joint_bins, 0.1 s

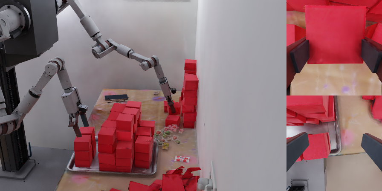R joints 113 -72 -81 -117 21 127 2, 389 -407 208, 25 1 -97, -3 -100 -2, 78. L joints -127 -100 132 -50 -1 74 -57, 710 182 58, 32 9 -94, 28 -96 0, 60. Camera 886 -1699 990, -17 90 -41, 98 18 0

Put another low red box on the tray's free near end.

128 128 128 128 128 128 128 255 127 129 129 125 127 129 128 183
